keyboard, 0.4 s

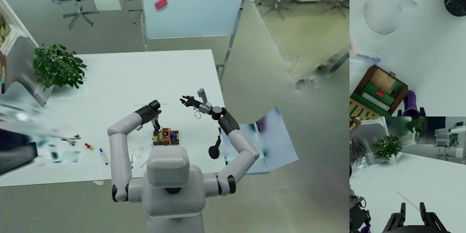R 57 1084 798, -83 15 54, 56 16 81, 26. L -142 1275 679, -1 100 0, -62 -1 78, 35. Camera 1345, 0 86 52, 100 0 0

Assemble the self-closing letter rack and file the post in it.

L> a1 e2 x35
